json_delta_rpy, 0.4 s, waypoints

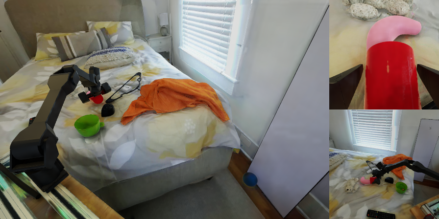R 466 -467 33, 66 -24 -71, -30 -95 5, 85. Camera -428 26 535, 47 -66 -58, -84 -53 -8

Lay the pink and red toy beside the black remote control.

{"arm": {"position": {"x": 2.0, "y": -0.7, "z": -3.2}, "rotation": {"roll": 0.0, "pitch": -0.1, "yaw": 0.0}, "grip": 0.50}}
